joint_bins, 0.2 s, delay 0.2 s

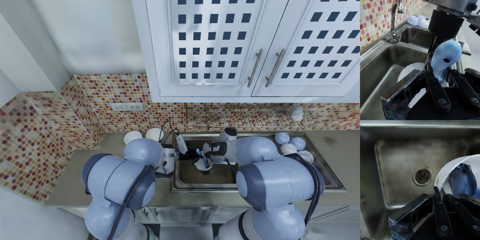R joints 19 -3 -15 -152 15 152 -8, 433 -202 97, 4 14 -99, 0 99 14, 6. L joints -75 3 52 -146 -108 124 -46, 422 -106 188, 17 -91 -37, -95 -25 19, 24. Camera -103 11 1077, 69 1 -72, 0 -100 -2

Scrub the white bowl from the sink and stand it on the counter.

128 128 128 128 128 128 128 0 136 131 136 129 140 118 127 0
